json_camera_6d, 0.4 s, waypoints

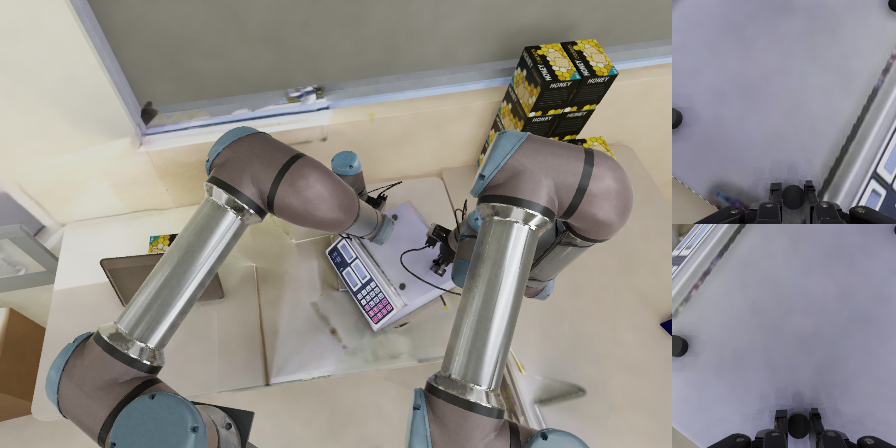R 297 123 1352, -18 43 88, 47 -75 46, 18. L 82 26 1414, 18 59 78, -46 75 -47, 18. Camera 1322, 0 -52 -85
{"right": {"position": [0.297, 0.123, 1.352], "rotation": [-0.862, -0.502, 0.065, 0.472, -0.751, 0.462], "gripper": 0.018}, "left": {"position": [0.082, 0.026, 1.414], "rotation": [0.868, 0.278, -0.411, -0.463, 0.755, -0.466], "gripper": 0.018}}

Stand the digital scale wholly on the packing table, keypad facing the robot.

{"right": {"position": [0.297, 0.117, 1.344], "rotation": [-0.862, -0.503, 0.065, 0.473, -0.751, 0.462], "gripper": 0.000}, "left": {"position": [0.083, 0.021, 1.406], "rotation": [0.868, 0.281, -0.410, -0.463, 0.758, -0.459], "gripper": 0.000}}
